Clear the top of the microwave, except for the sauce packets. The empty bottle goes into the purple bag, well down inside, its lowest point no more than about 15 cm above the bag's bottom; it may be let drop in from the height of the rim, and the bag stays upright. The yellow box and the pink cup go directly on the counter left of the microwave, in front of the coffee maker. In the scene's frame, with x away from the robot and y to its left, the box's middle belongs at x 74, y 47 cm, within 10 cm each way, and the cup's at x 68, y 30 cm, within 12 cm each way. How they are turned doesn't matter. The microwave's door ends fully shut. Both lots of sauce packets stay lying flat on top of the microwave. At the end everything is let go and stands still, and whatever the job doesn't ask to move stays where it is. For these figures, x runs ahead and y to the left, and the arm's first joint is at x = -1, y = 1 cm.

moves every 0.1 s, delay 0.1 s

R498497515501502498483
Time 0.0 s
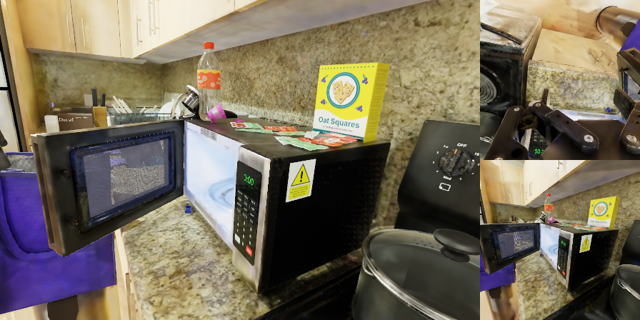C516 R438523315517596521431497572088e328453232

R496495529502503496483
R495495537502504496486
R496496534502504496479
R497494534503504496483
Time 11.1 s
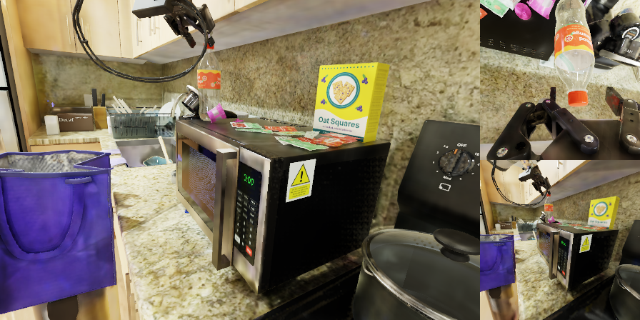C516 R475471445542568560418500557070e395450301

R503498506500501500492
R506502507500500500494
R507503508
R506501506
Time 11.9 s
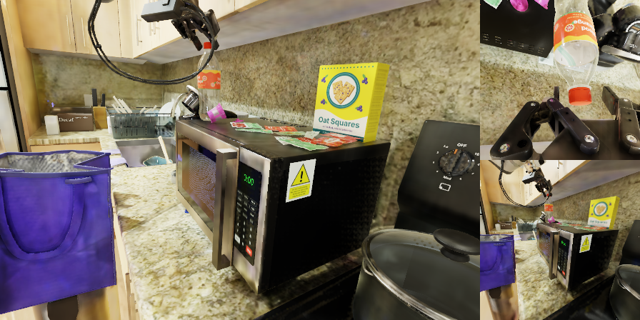C516 R478471449542568560418500557059e399454306

R500500500499500500460
R500500500499500500460
R501500500500500500461
R501501501500500500469
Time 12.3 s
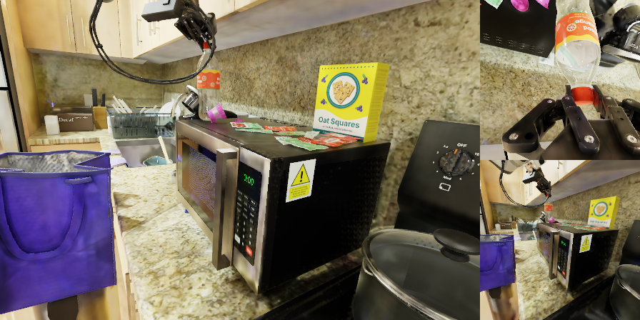C516 R478471449542568560418500557030e399455306

R500501501500500500470
R500501500500500500470
hold
hold
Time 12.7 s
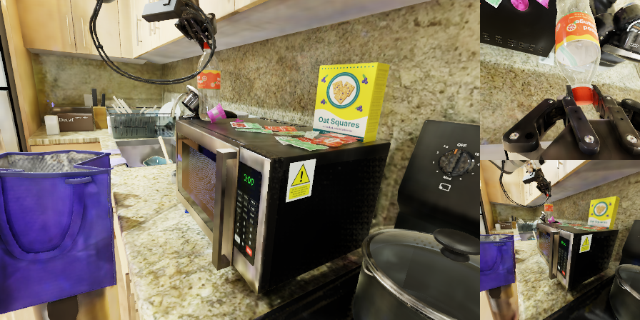C516 R478471450542568560418500557030e398454306

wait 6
R489488497
R478476494499499501490
R467478492499497501490
R464490493499495501490
R466503495499495500490
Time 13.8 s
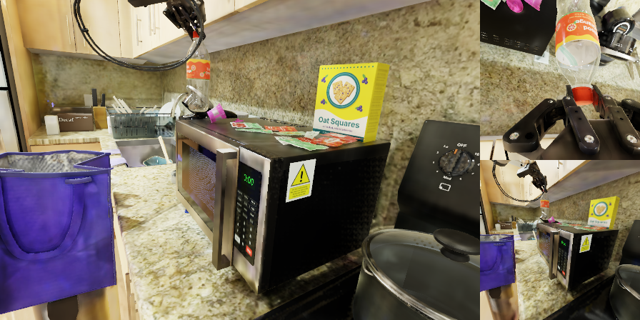C516 R469464447540569560417500555030e394451303

R466503496499495500490
R464499495499495500490
R464499495499494500490
R465501495499494500490
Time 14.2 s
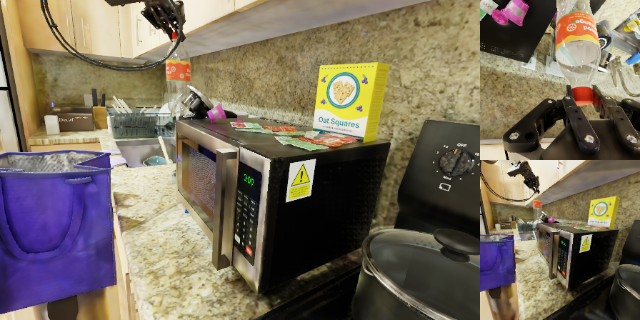C516 R454467445535571561413501549030e387445297

R465500496500495501490
R465500496500495500490
R465501496499494500490
R465502496499495500490
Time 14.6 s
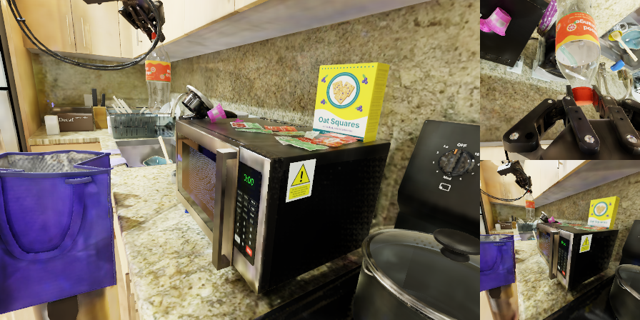C516 R440468444530572563409501542030e380441292

R466501496499495500490
R464502497499495500490
R465503497499494500490
R465503497500494500490
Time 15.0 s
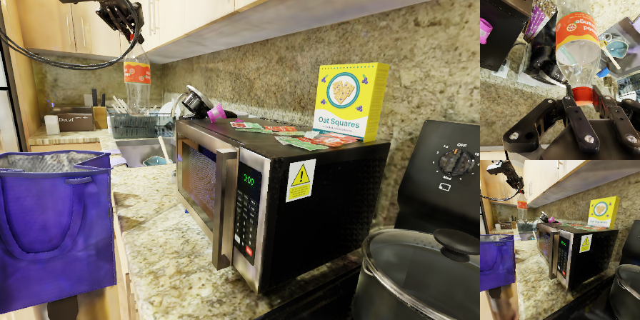C516 R423471442524574563406502534030e371439288

R465504497500495500490
R464504498499495500490
R464504498499495500490
R465505499499495501490
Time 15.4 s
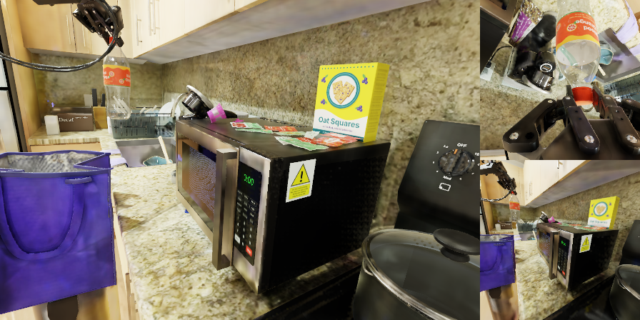C516 R409474441519575563404501527030e365438285

R466506498499495500490
R465506499500494500490
R465506499500495500490
R465506499500495501490
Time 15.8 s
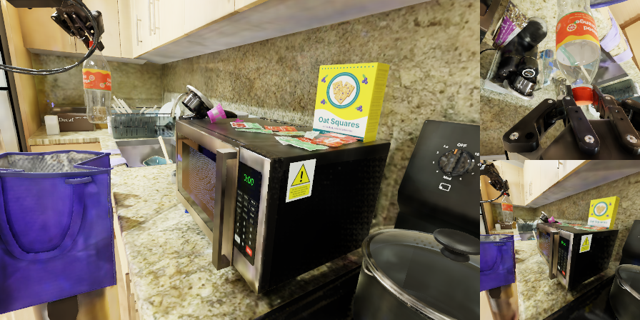C516 R395478439514576563402501520030e360437282

R465506499499495500490
R465507499499495500490
R465508499499495500490
R465508499500495500490
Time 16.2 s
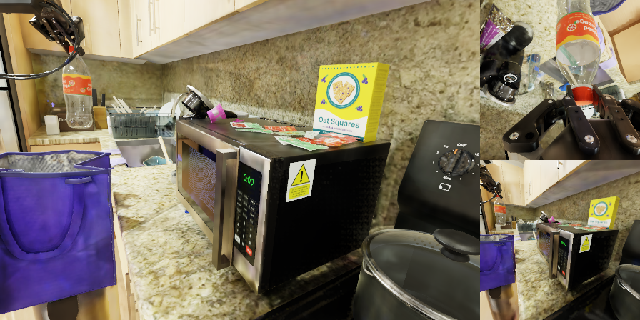C516 R383482439509578562401501514030e357437281

R466508499500495500490
R465509499500495500490
R468512500500495500490
R471516499500496500490
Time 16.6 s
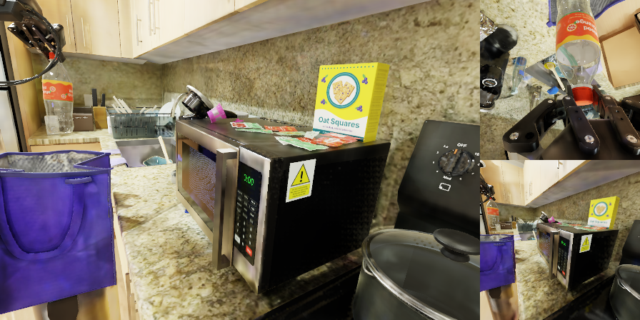C516 R369487438505578562400501507030e354437279

R476522499500497501490
R478524499500497501490
R485528500
R488530501500498500490
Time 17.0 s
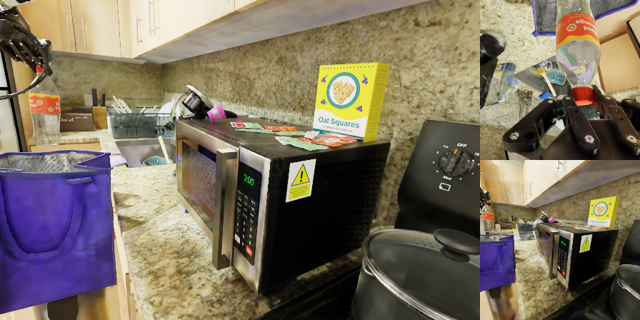C516 R359500436501579561400500503030e354438280

R494532501
R496531501
R498530500
R497531500
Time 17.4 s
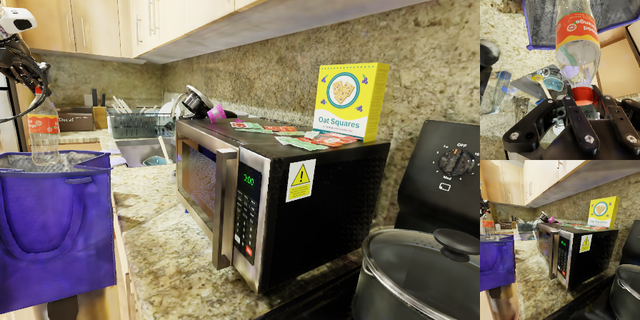C516 R358513435501580561400500502030e356438282

R497531501
R498531502
R498531502
R498531501
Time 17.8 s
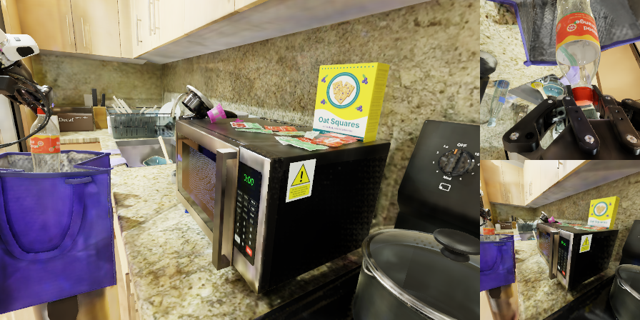C516 R358527434501580561400500502030e362439287

R497528501
R499516503
R498511504
R497510503
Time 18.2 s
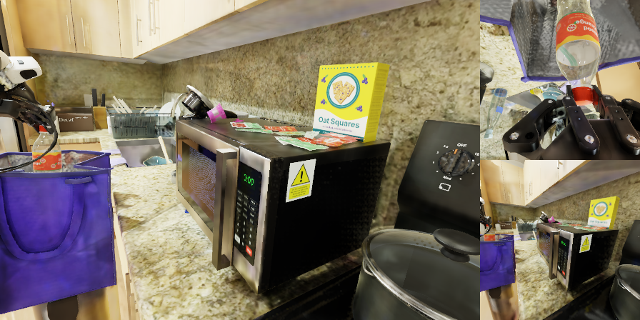C516 R358539434501579561400500502030e370441294

R497514502
R500510503
R499506504
R497504503
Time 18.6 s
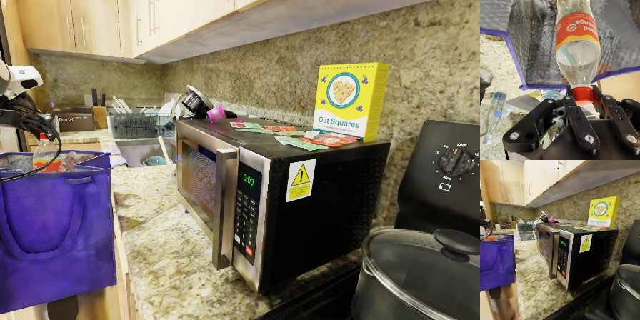C516 R358544433501579561400500502030e372442297

R498504503
R500504503
R499504504
R498503504
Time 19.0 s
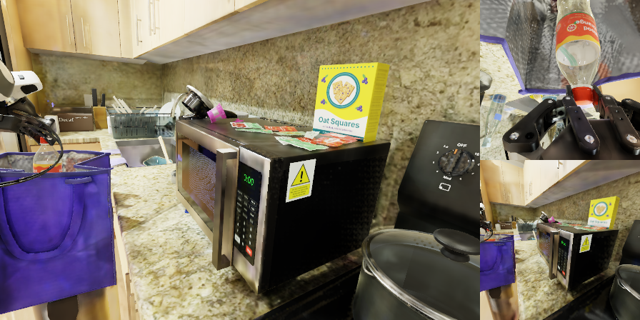C516 R358548433501580561400500502030e373442298

R498500504501499499532
R499498504501499499532
R499497504501500500532
R499497504501500500524
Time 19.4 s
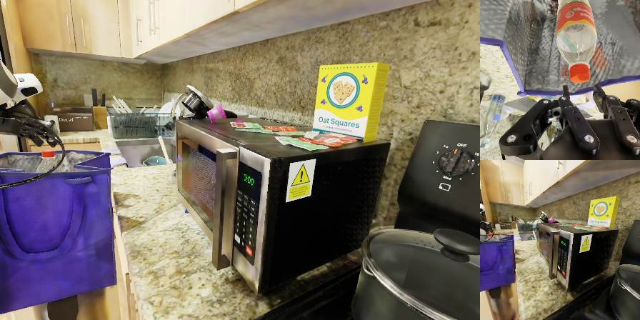C516 R358548433501579561400500502048e373443299

R499497503501500500515
R499497503501500500506
R499499502
hold
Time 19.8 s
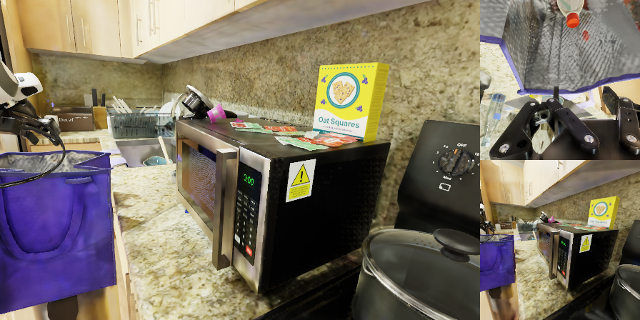C516 R358548433501579561400500502063e373443299

hold
hold
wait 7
R510482500499505500500
R520464500498511501500
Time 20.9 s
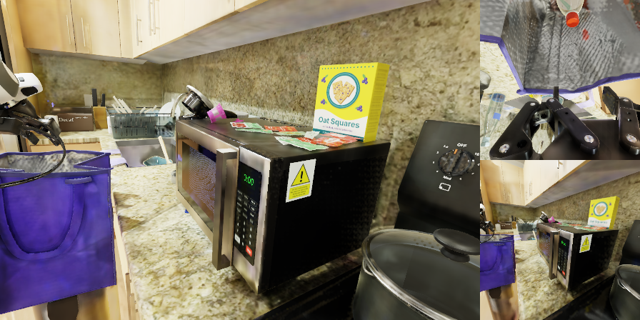C516 R359546434502579562400499505063e371442297

R528451497497514500500
R526454495497515501500
R534459497497515502500
R538462499497515502500
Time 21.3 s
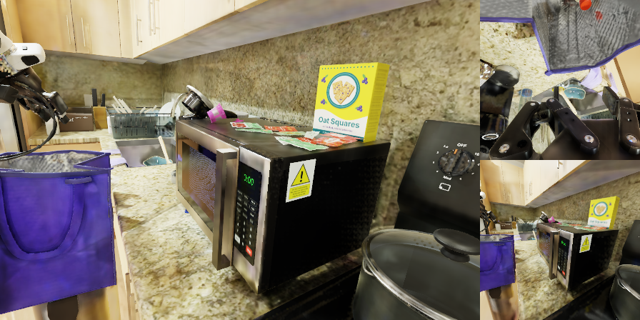C516 R370528434513580558403498524063e364439288

R535470499497513501500
R531477498498511501500
R530484498498510501500
R532485498498510501500
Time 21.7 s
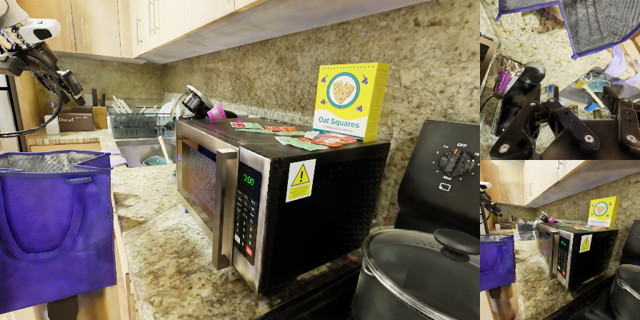C516 R386515434523582552410497544063e362438285

R530486499498510501500
R530489500499509501504
R533492500498509501500
R533493499498509501500
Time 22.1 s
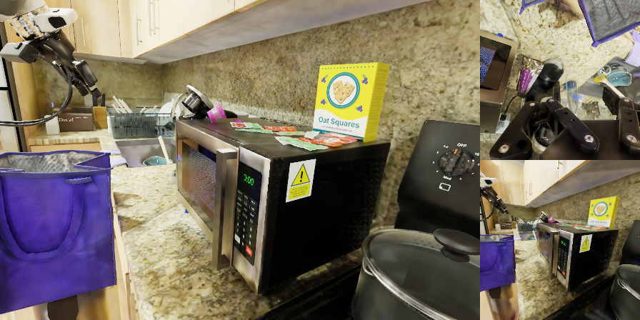C516 R400510433529583547418497557067e365438286

R532492500498509501500
R532492500499509501500
R532493500498509501500
R532493500498508501500
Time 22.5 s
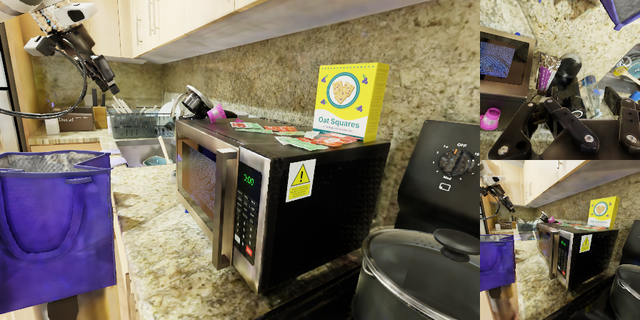C516 R414506433534585541426497567067e370439289

R532492500498509501500
R532493499499509501500
R532493500498509501506
R533493500498509501506
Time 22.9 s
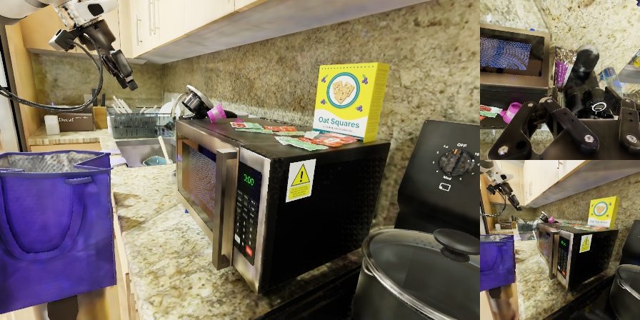C516 R428503432538586535436497577069e376441293

R533492500498509501500
R532494501499508501500
R532495500499508501500
R532496500498508501500
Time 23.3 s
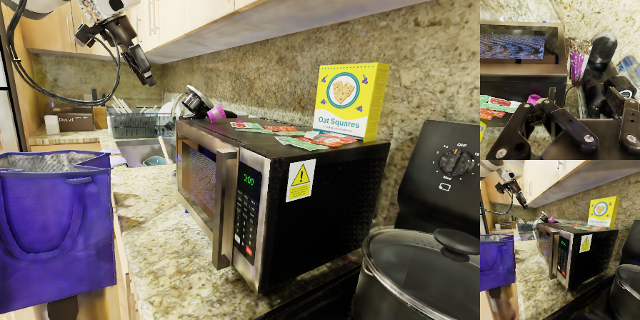C516 R442500432541587528447497585073e383444298

R533499500498509502500
R533501501498509502500
R533501501498508501500
R532503501499508501500
